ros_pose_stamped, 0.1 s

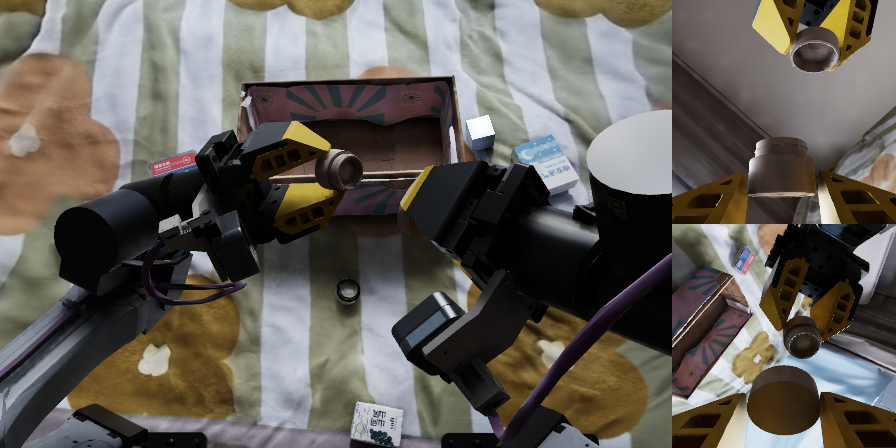R 161 -77 468, 51 64 -57, 18 57 80, 33. L 217 0 424, 4 -93 38, -57 -33 -75, 32. Camera -8 -4 865, 38 -1 -93, 0 -100 1
right_pose: {position: {x: 0.1608, y: -0.0765, z: 0.4683}, orientation: {x: 0.203, y: 0.864, z: 0.415, w: 0.200}}
right_gripper: {position: 0.0326}
left_pose: {position: {x: 0.2169, y: 0.0001, z: 0.4235}, orientation: {x: 0.182, y: -0.527, z: 0.794, w: 0.240}}
left_gripper: {position: 0.0323}

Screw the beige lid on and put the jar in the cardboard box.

right_pose: {position: {x: 0.1667, y: -0.0591, z: 0.4874}, orientation: {x: 0.171, y: 0.848, z: 0.457, w: 0.207}}
right_gripper: {position: 0.0260}
left_pose: {position: {x: 0.2170, y: 0.0001, z: 0.4233}, orientation: {x: 0.182, y: -0.527, z: 0.794, w: 0.240}}
left_gripper: {position: 0.0000}
